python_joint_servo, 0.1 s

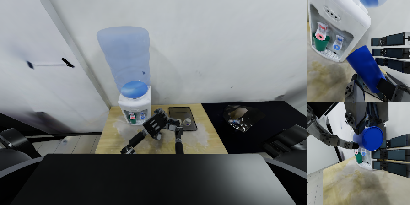R joints 79 -97 -113 -74 80 -54 0, 369 -73 261, 17 98 -6, -56 15 82, 47, tips -108 -62 134, -124 -130 131, -87 -134 133, -64 -153 127. L joints -66 -99 -69 93 -132 -26 16, 381 -38 268, 58 17 -80, 81 -24 53, 49, tips -109 57 137, -124 131 132, -91 140 131, -63 153 126. Torso joints 105. Base. Camera 40 1 891, 66 0 -75, 0 -100 1
right.servo_j([1.374, -1.696, -1.979, -1.285, 1.403, -0.944, 0.006])
right.gripper.move(0.047)
right.move_thumb(-0.108, -0.062, 0.134)
right.move_index(-0.124, -0.130, 0.131)
right.move_middle(-0.087, -0.134, 0.133)
right.move_ring(-0.064, -0.153, 0.127)
left.servo_j([-1.148, -1.730, -1.201, 1.630, -2.310, -0.451, 0.286])
left.gripper.move(0.049)
left.move_thumb(-0.109, 0.057, 0.137)
left.move_index(-0.124, 0.131, 0.132)
left.move_middle(-0.091, 0.140, 0.131)
left.move_ring(-0.063, 0.153, 0.126)
torso.move(0.105)
base.move(0.000, 0.000, 0.000)

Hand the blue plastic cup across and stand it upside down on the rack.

right.servo_j([1.379, -1.695, -1.977, -1.277, 1.400, -0.945, 0.004])
right.gripper.move(0.039)
right.move_index(-0.123, -0.128, 0.127)
right.move_middle(-0.083, -0.128, 0.131)
right.move_ring(-0.059, -0.146, 0.125)
left.servo_j([-1.142, -1.738, -1.205, 1.626, -2.310, -0.460, 0.301])
left.gripper.move(0.048)
left.move_thumb(-0.110, 0.057, 0.137)
left.move_index(-0.124, 0.132, 0.132)
left.move_ring(-0.063, 0.154, 0.126)
